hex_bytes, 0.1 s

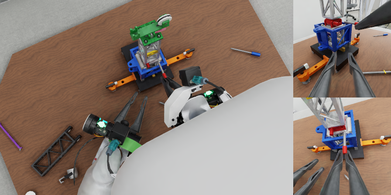R 42 701 160, -44 52 73, 90 25 36, 5. L -15 732 122, 43 0 90, 90 1 -43, 19. Camera 817, 0 99 17, 100 0 0

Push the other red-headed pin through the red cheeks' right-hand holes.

7FD7FA803800800800FFF7F880580380080080083B
